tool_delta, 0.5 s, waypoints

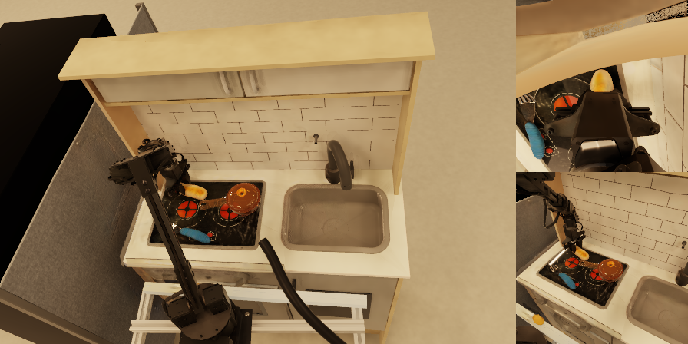R -345 832 599, 1 100 -1, 38 1 92, 21. Camera 856, -14 79 59, 98 18 0

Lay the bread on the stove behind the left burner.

R501499501500500500517
